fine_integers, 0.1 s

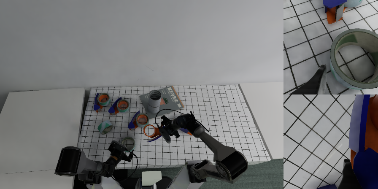R 221 -121 151, 14 33 -93, 74 59 32, 42. L 140 121 58, 66 -35 -67, -48 -88 -2, 97. Camera -95 20 1066, 52 -1 -85, -1 -100 0
22082,-12132,15051,-13014,-27896,-5764,4214,14021,12127,5831,26223,-6783,11821,9682

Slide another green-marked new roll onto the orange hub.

22070,-12141,15045,-12998,-27903,-5754,0,14463,11574,4599,26017,-6708,11844,9732
